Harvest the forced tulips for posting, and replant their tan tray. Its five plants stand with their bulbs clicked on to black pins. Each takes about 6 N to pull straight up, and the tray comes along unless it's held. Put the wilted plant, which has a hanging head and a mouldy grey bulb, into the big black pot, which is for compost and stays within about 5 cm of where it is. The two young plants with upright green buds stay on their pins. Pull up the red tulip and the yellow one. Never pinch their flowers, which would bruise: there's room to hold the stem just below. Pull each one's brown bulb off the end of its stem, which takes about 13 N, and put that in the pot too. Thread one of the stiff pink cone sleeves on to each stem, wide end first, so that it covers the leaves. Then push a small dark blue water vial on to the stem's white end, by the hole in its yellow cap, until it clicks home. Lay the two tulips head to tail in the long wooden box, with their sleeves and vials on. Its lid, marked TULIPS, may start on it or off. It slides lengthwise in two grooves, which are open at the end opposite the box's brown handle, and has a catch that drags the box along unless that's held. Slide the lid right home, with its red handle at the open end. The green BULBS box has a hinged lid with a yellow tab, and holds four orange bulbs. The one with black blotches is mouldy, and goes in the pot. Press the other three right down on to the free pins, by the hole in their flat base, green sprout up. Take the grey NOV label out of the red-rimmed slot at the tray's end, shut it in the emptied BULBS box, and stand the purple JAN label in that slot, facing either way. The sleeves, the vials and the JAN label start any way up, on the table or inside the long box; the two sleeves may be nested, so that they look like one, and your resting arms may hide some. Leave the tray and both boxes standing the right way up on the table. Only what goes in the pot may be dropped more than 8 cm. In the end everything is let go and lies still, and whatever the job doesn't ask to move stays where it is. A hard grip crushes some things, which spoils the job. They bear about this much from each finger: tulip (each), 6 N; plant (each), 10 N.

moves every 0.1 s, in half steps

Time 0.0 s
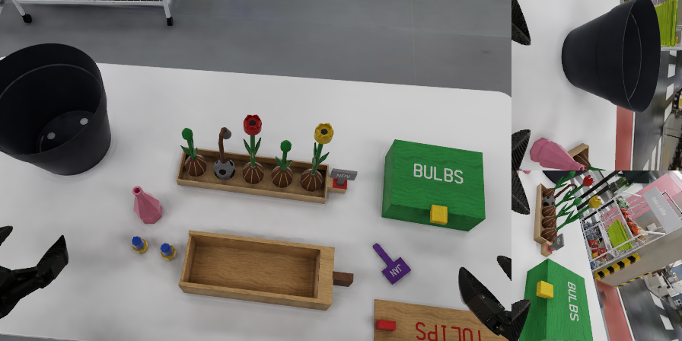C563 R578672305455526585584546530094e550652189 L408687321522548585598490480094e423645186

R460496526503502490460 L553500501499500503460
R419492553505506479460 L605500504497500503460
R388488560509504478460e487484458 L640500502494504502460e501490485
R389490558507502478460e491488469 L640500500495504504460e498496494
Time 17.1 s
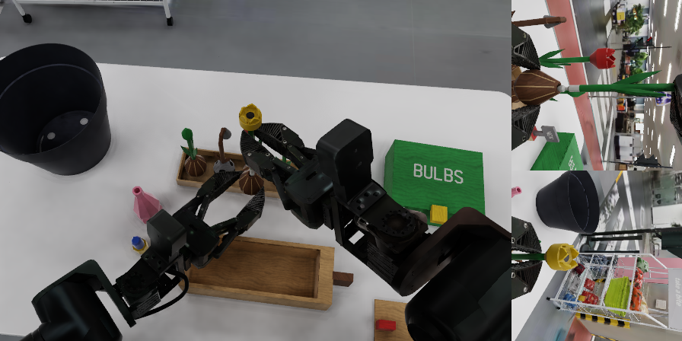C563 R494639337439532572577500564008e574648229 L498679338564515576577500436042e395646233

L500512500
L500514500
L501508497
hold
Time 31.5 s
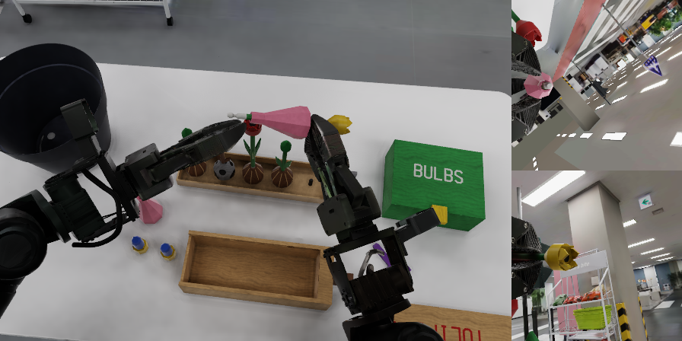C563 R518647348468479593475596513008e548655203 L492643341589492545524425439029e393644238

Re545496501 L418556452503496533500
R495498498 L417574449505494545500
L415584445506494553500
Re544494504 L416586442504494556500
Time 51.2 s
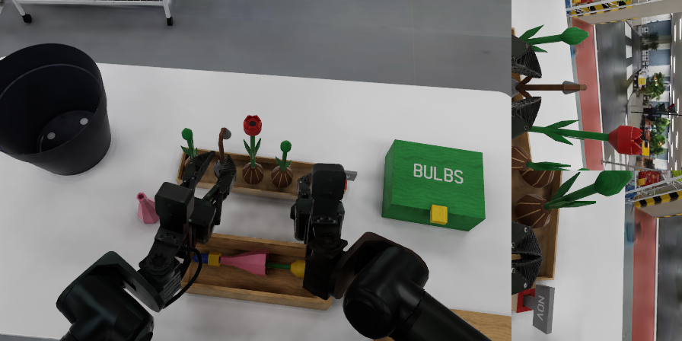C563 R525703350504558581600500495000e582641239 L482688354529527592595500470024e412654226

R497510499 L505502513
R497510499 L506502513
R497512499 L506504511e492498520
R497510497 L504504505e491496516
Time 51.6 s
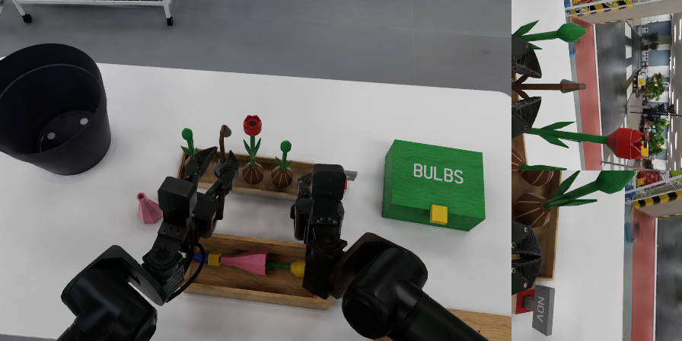C563 R525704351504558582600500495000e581642239 L483688357529526592595499470024e413654229

R496508495
R496508495
R496508495
R498508494
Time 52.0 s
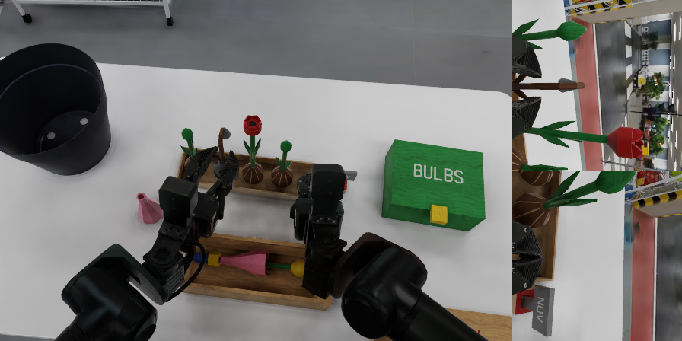C563 R525704351504558582600500495000e581642240 L483688357529526592595500470024e412654230

R498508494
R498508494
R498508494
R498506494
R498506494
R498506494
R498506494
R498506494
R498506494 L500500500500502500483
R498506494 L500500500500502500483
R498506494 L500500500500500500488
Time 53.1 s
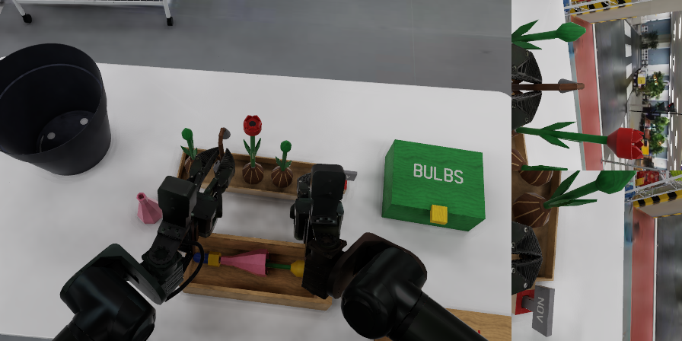C563 R525704351504557582600500495000e581642239 L483688357529526592595500470009e412654230

R498506494
R498506494
R498506494
R498506494
R498508494
R498510494
R498510494
R498510494
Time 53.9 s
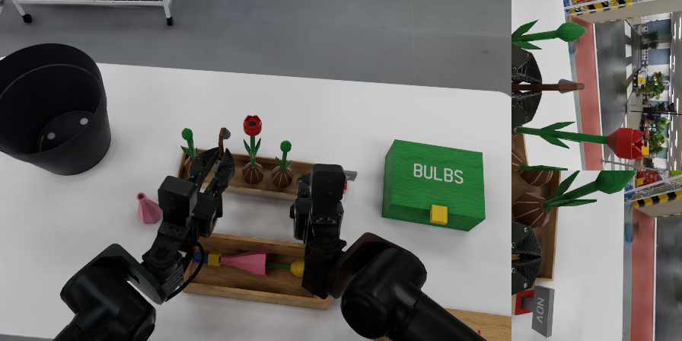C563 R525704351504557582600500495000e581642239 L483688357529526592595500470008e412654230

R498508494 L500486500
R498508494 L500472500
R500508494 L501464502
R500508494 L499458504
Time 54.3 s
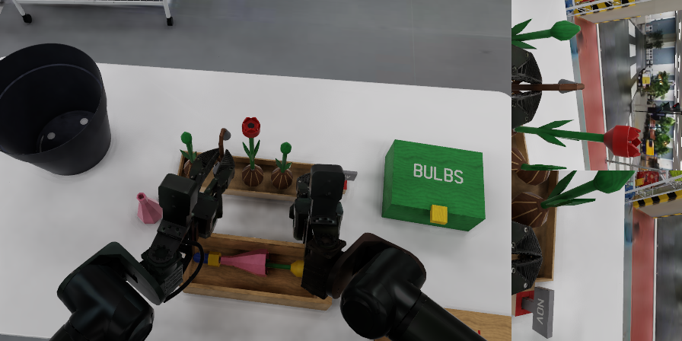C563 R524704351504557582600500495000e581642240 L483687356529529591595500470008e411654229

R500508494 L501454508506500498500
R500506494 L500468506
R501506496 L499476504
R501506496 L498478505e486496509
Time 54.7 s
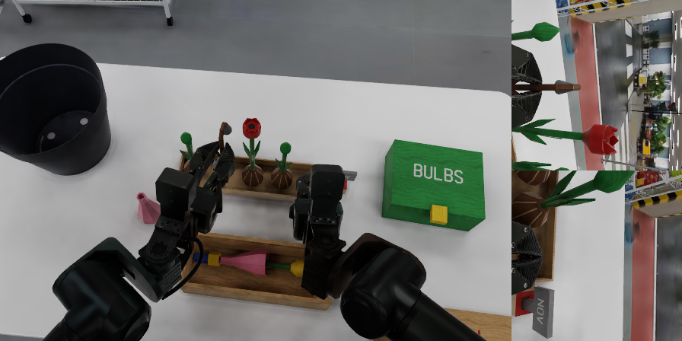C563 R524704351504557582600500495000e581642239 L483681356529527592595500470008e410653230

R500506494 L498478505e486496509
R500506494 L501476504
R501506496 L503482501
R501506496 L501488502
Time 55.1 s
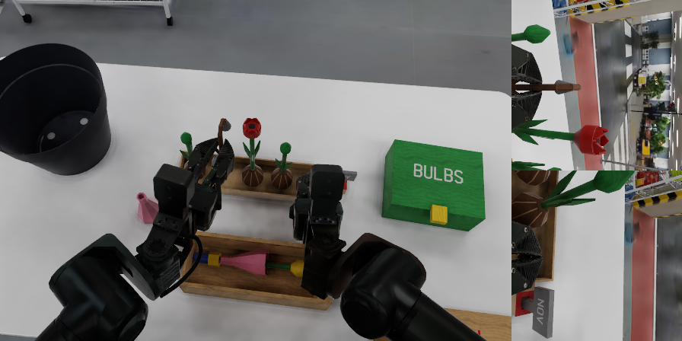C563 R524704351504557582600500495000e581642239 L483679356529527592595500470008e409653231

R500506494 L499492503
R500506494 L499492503
R501506496 L499492503
R501506496 L499494503
R500506494 L501496502
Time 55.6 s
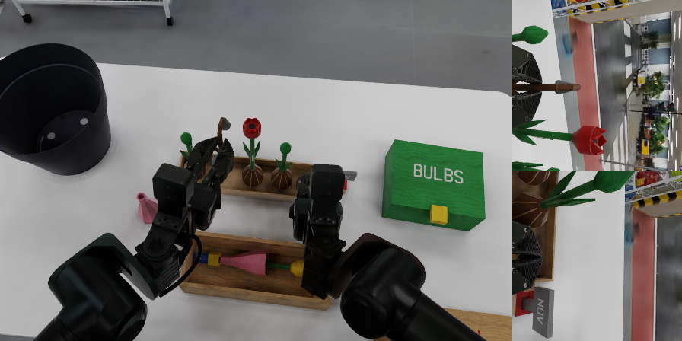C563 R524704351504557582600500495000e581642240 L483678357529526592595500470008e408652230

R500506494
R501506496
R501506496
R500506494
R500506494
R501506496
R501506496
R501504497 L488480464
R501500502 L475462428
R502498506 L444446437500498500500
R503496508 L418432465502494499500
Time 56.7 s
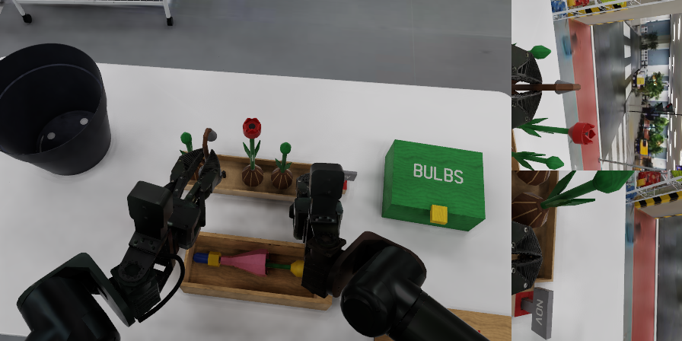C563 R524704351504558581600500495000e581642240 L476669347528526592596499471008e399649223

R503484509 L399420490504492501500
R504472511 L399422495503492501500e453470461
R504472511 L394420499504490501500e459470461
R505476515 L396420498504490499500
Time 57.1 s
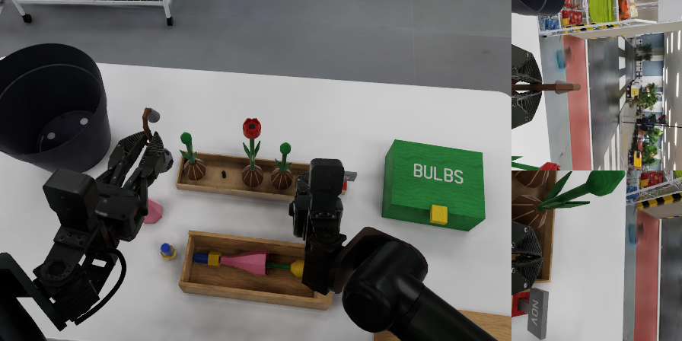C563 R524703351503560580600500496000e581641241 L456652345523523594597499476008e389643216

R506484511 L389432509503490501500
R506484511 L384440519505490502500
R506484511 L379460536505490502500
R506484511 L378474546504490501500e490492497
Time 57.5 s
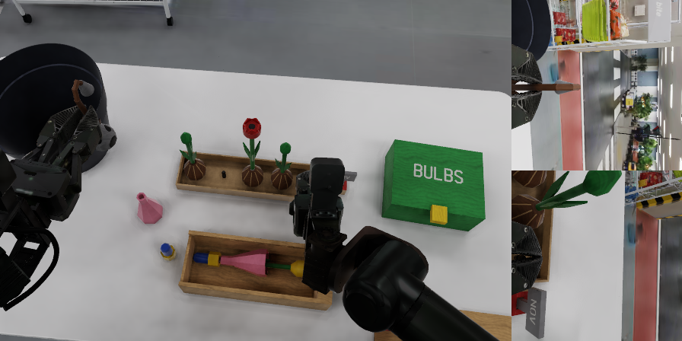C563 R524702351503559581600500496000e581641241 L434641350518521596598499482008e382637213

R505488509 L376490558503488501500e499500509
R502492506 L378500563503486501500
R501496504 L381500567504488501500
L383498564504488501500
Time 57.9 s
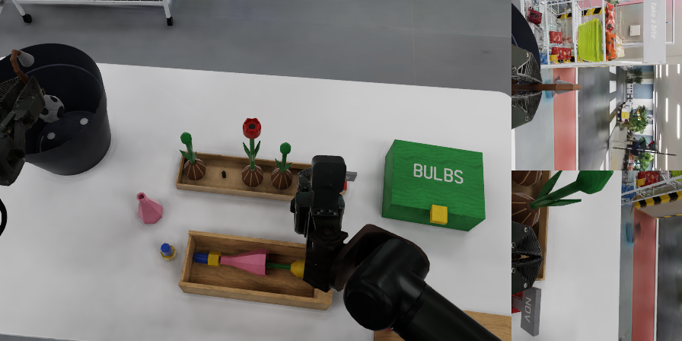C563 R525701352504558581600500495000e581641241 L410641363510518598599500490008e381637216

L426500538503492501500
L473500514
hold
hold
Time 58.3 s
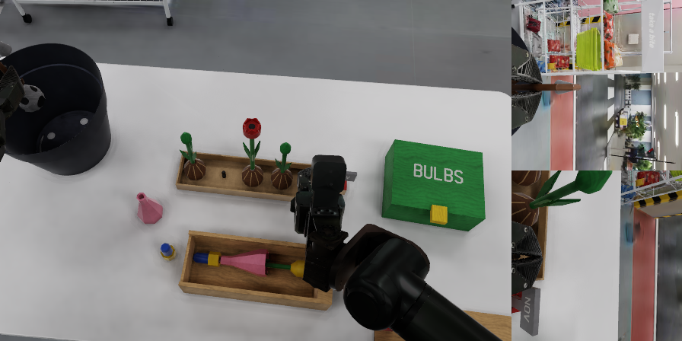C563 R525701352504558581600500495000e582641240 L404641366508517598600500492008e381637219

hold
hold
R493472467513498500524 L498500501498500501534
R486442435527496499524 L500500500500500500534
R452440434538492500520 L500500500500500500526
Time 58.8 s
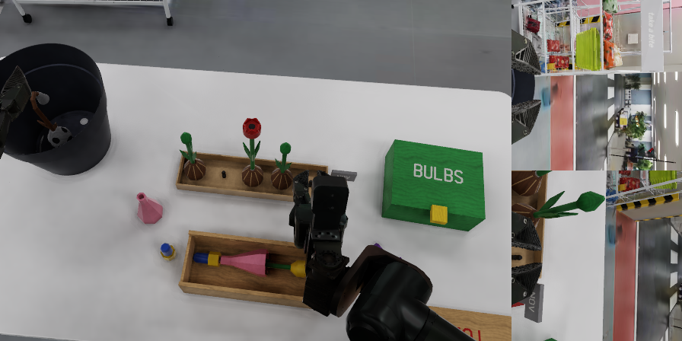C563 R523692346503545589600500497019e584642235 L404640366508517598600500492035e381636219

R424440459547490501508 L499502498499500498510
R410442472549490502500e447540463 L501504497
R410446478549492502500e433542472
R412448480547492503500 L542532486496502501500
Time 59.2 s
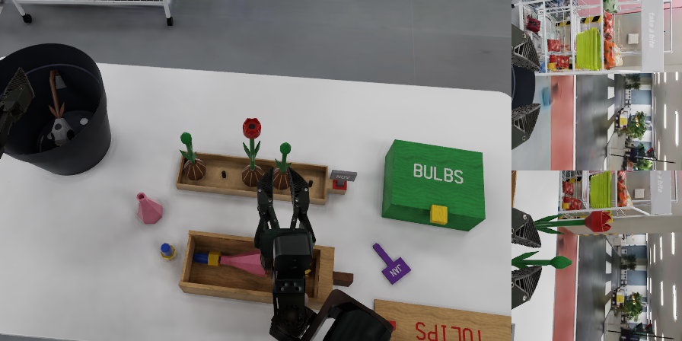C563 R506676342497507600600501503023e575648229 L405641366508518598600500492041e381637219

R411446482549492500500 L581560472492506503500
R447474489527496499500 L608576463490510501500
R482502496 L606572463490508501500
L608572463490508501460
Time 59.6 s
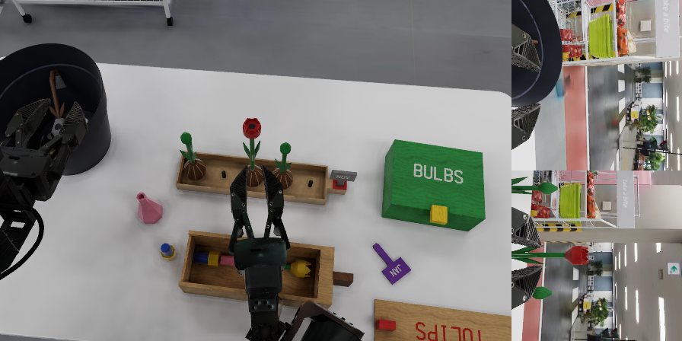C563 R497671340494491599600500506023e567651229 L421654360511523597599502488041e385640216

L608572463492510501460
L606570465492510501468e544530493
L605572466492508501488e549532494
L605572466491508499500
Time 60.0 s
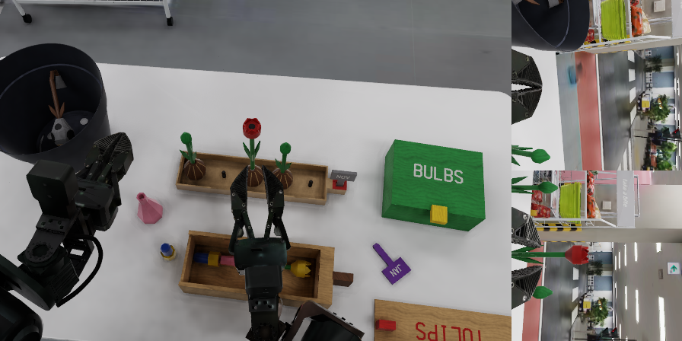C563 R497671340494491599600500506023e567651229 L442668353516529594598503482000e393645215

L604572464490508501500
L605570466490508501500
L606570465492508501500
L606572470488510502500
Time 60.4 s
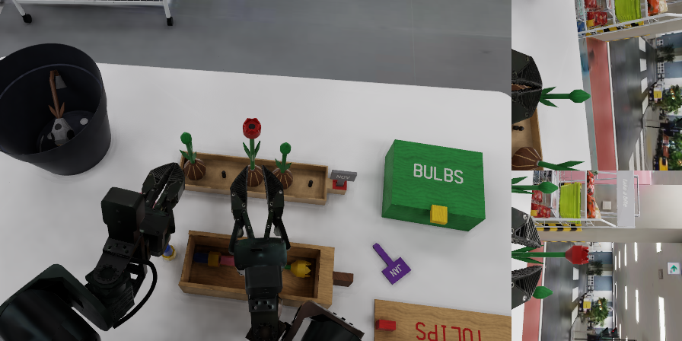C563 R497671340494491599600500506023e567651229 L465685345521537590597502476000e402650218

L607572473484514503500
L583556524469528509500
L563548565453540512500e530504655
L520496571477522508500e520498612
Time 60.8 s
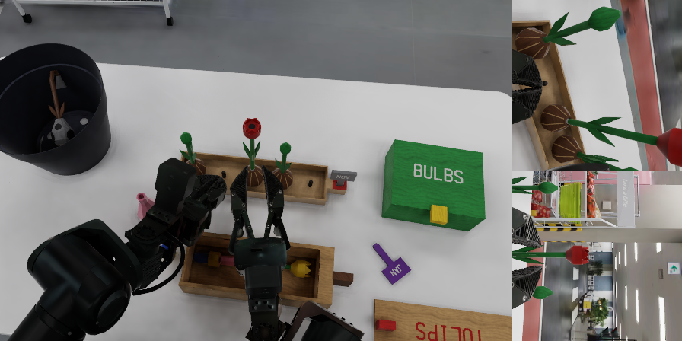C563 R497671340494491599600500506023e567651229 L481698349535559573590500457000e409653233

L500482536
hold
hold
hold
R497498522 L508516510500502500500
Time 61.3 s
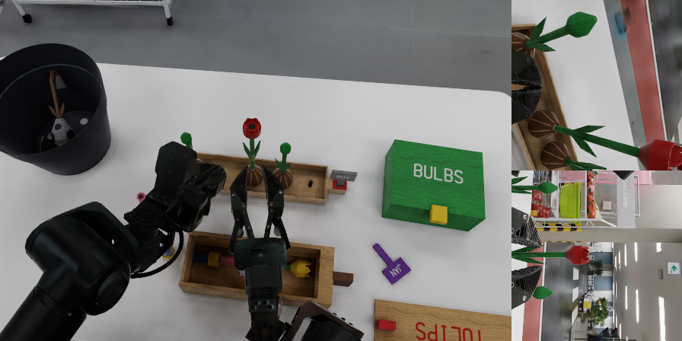C563 R496672340494491599600500506023e566651230 L481697351536559572590500456000e410652238

R494496538 L514526516
R495490540 L512522517503502501500
R497494533 L508514510
R497496528 L503512503
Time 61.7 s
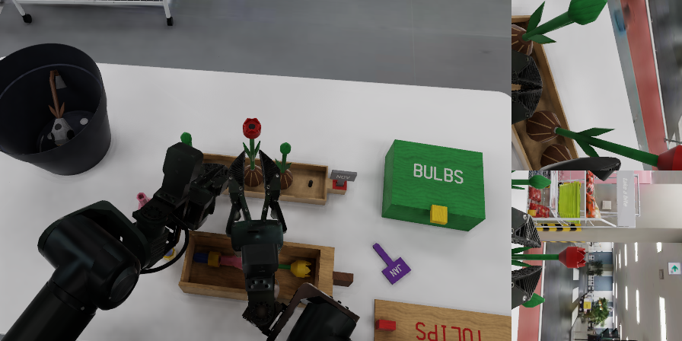C563 R495671347494491599600500506023e564651234 L483702354536559572589500455000e411652240

R500498523 L503508501
R500498517 L503506501
R499498515 L501506502
R499498515 L503508501
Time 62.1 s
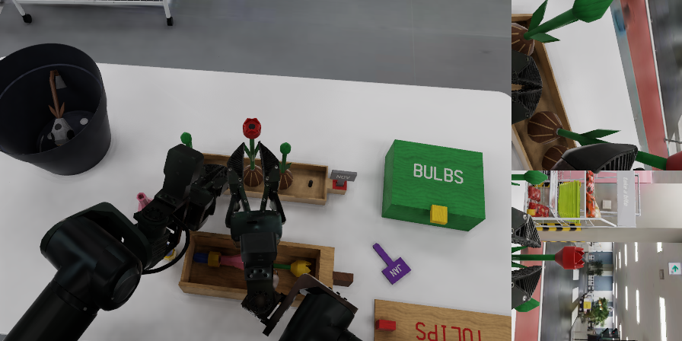C563 R495671351494491599600500506023e562651236 L483703354536559572589500455000e411652240

R501498515 L502510499
R501498515 L501512497e492496507
R500496513 L499512498e492496507
R500496506 L497512497
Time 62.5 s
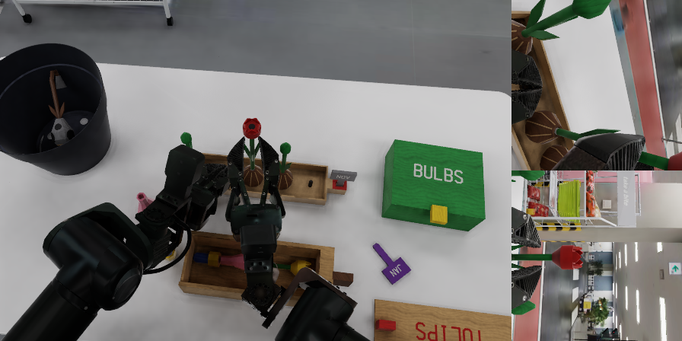C563 R495670353494491599600500506023e561651237 L483703354537558573589500455000e411652240

L496510495
L496510495
L496510495
L496510495
L496510495
L496508495
L497508497
L497508497
L497508497
L497508497
L497508497
L497508497
R500500500498502501484 L497508497
R500500500498502501484 L497508497
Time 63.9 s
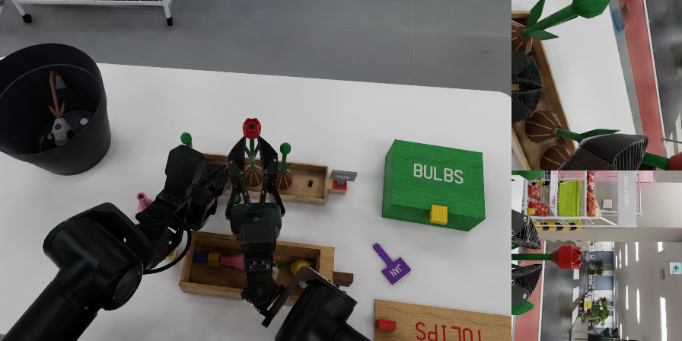C563 R495670353495491599600500505015e561651237 L483704355537558573589500455000e410652240

R500500500500500500488 L497508497
L496508495
L496508495
L497508497
L497508497
L497508497
L496508495
R500488500 L496508495
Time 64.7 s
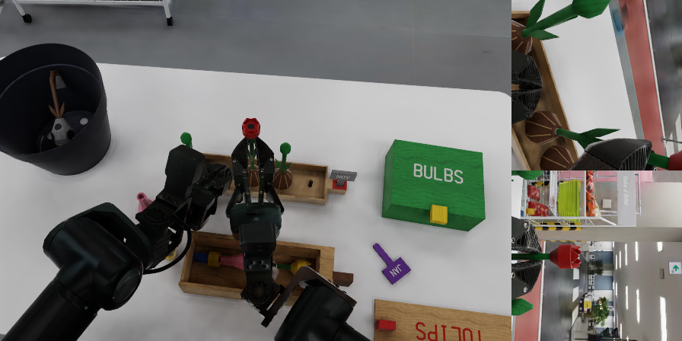C563 R495670353495491599600500505008e562651237 L483704355537558573589500455000e410652240

R500474500 L497508497
R500448500 L497508497
R500426500 L496508495
R499436504506500504500 L497508497
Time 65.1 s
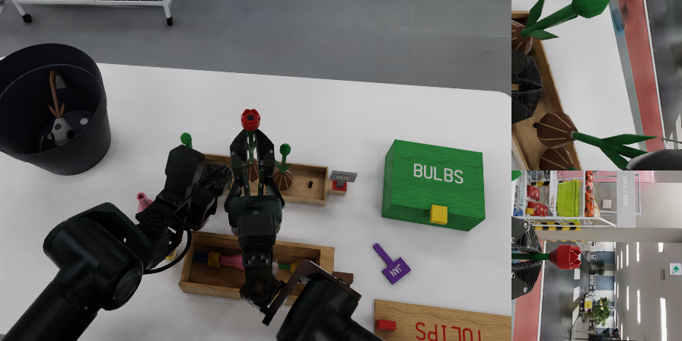C563 R495661353494492600600499506008e565649238 L483704355537558573589500455000e410652240

R501478504 L497508497
L497508497
L497508497
R500496500 L497508497
R500496500 L497508497
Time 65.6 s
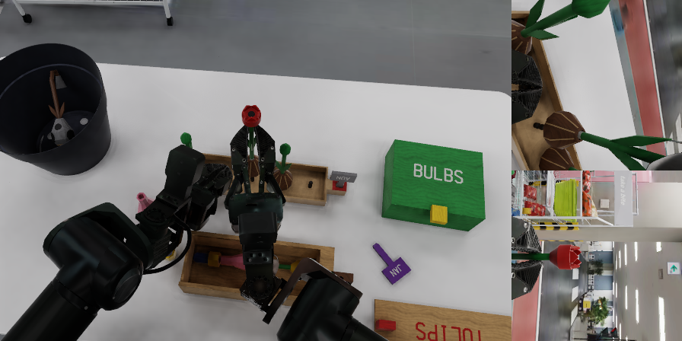C563 R495660353495491599600500505008e566649238 L483704355537558573589500455000e410652240

L497508497
L497508497
L497508497
L497508497
L497508497
L497508497
L497508497
R502484468 L499504498
R504468437 L502502499
R500448432497492499500 L503498503
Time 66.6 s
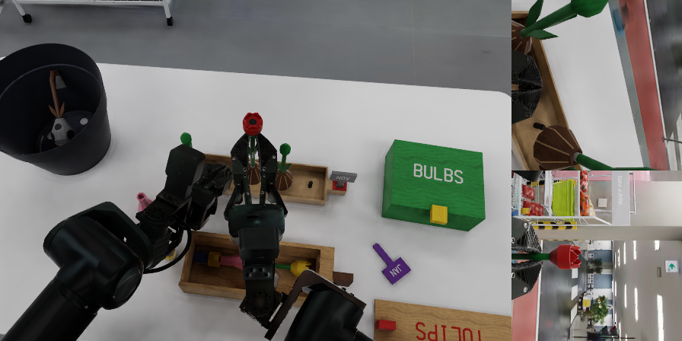C563 R495655346494492599600500506008e570649235 L483704355537558572589501454000e411652241

R499432443497488499500 L504496505
R501410460497484499500e556480478 L506484506
R500404470497480499500e554476484 L507472508
R506436485501490502500 L507472508
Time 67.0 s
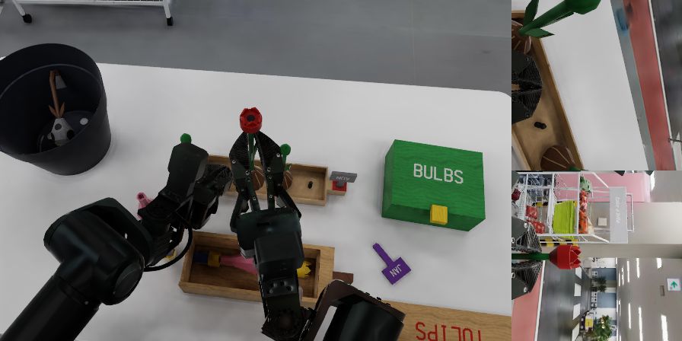C563 R495640338484494598599500516008e581645231 L484704354536561571589501454000e411652242

R502480495 L506474513
R499504498 L502446470517506488500
L500412428531514479500
L495410400532518476540
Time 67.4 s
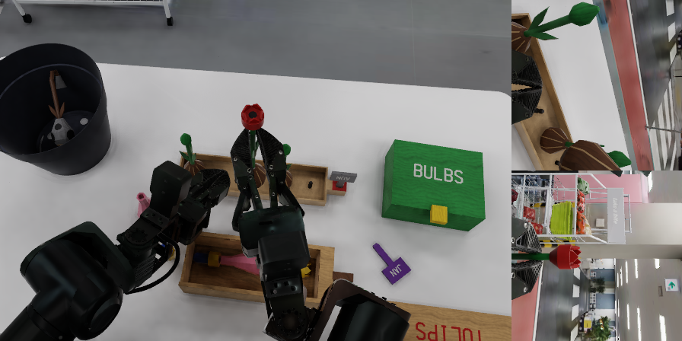C563 R496637338483493598599500517008e582644231 L484693345546547575586499448003e401649231

L499408399532518476540
L496406402533516478540
L497410399533516478534
L525434455526514483522
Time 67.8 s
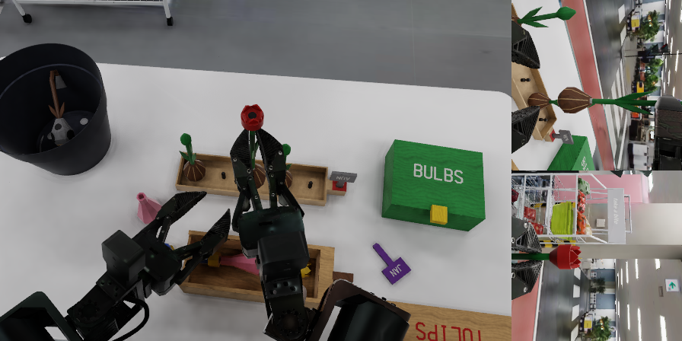C563 R495637338483493598599500517008e582644231 L484676326561522576578500438051e388642214

L555460511519510487512
L541466528513504489500e539528514
L515478512504500494500e520512502
L500484506
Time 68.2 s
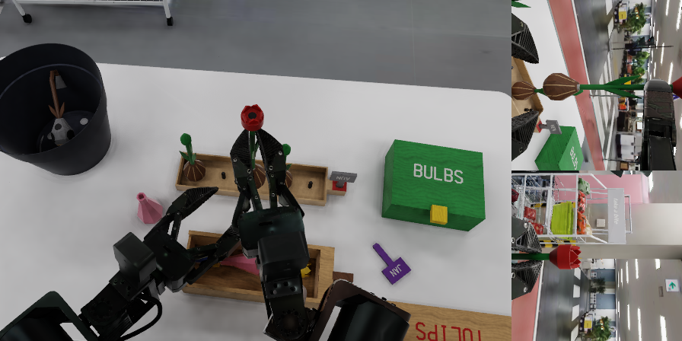C563 R495637338483493598599500517008e582644231 L490674327564516575576500435059e392645215

L500482506
L501482508
L501482508
L500486506
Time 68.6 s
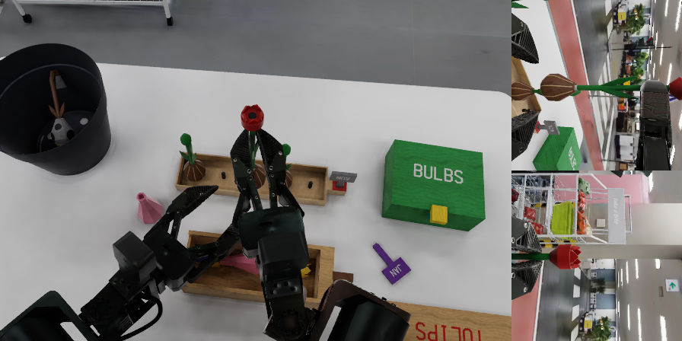C563 R495637338483493598599500517008e582644231 L490673328564515576577500436059e393645214

L499490504
L499494503
L501496502
hold
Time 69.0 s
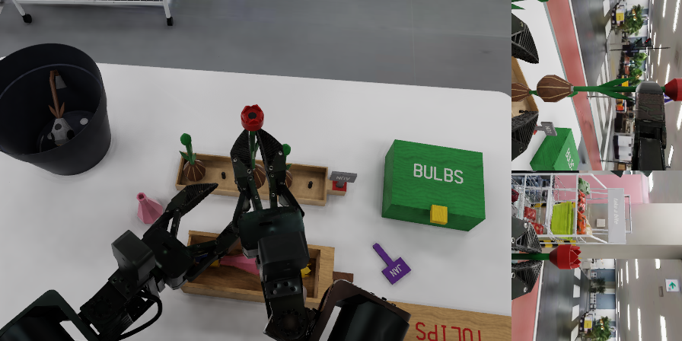C563 R495637338483493598599500517008e582644231 L490672328564514576577500436059e393645215

hold
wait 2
L515502512
L526504525
L527506524
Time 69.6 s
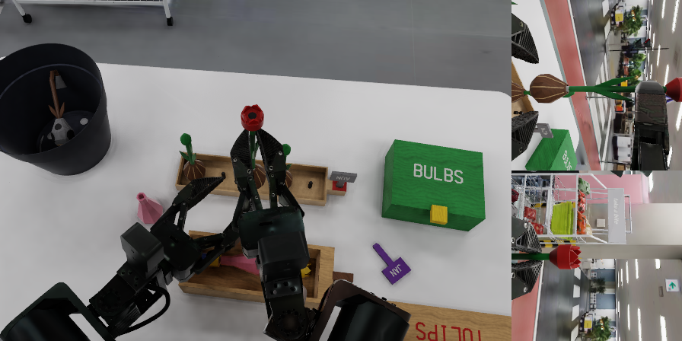C563 R495637338483493598599500517008e582644231 L493672331563514576577500436059e396647217

L522508520
L518508515
L515506512
L511506507
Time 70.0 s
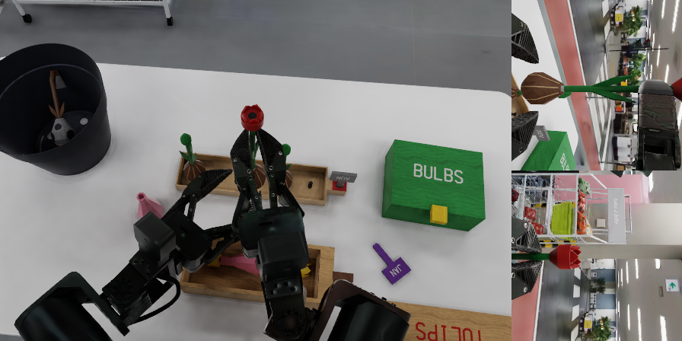C563 R495637338483493598599500517008e582644231 L496672335563514576577500436059e399649220

L511506507
L511508507
L511506509
L511508509
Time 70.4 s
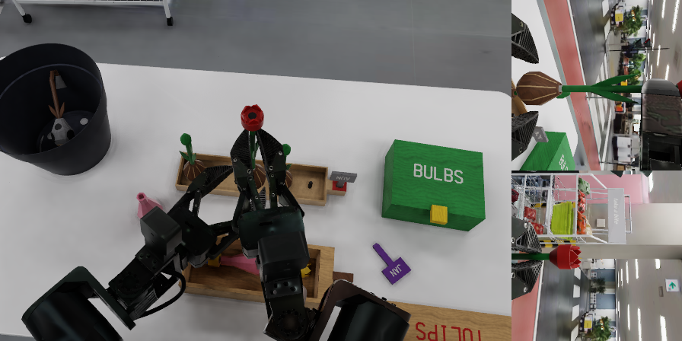C563 R495637338483493598599500517008e582644231 L497673337563514576577500436059e401650222

L508506504
L504506499
L503504497500502500460
L503504497500502500460
